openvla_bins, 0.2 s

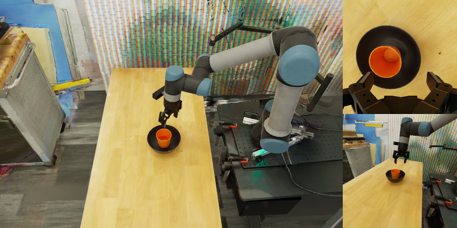R -8 34 1260, -7 72 69, 63 -50 59, 85. Camera 1140, 0 -65 -76

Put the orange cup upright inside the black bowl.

128 128 128 128 128 128 255
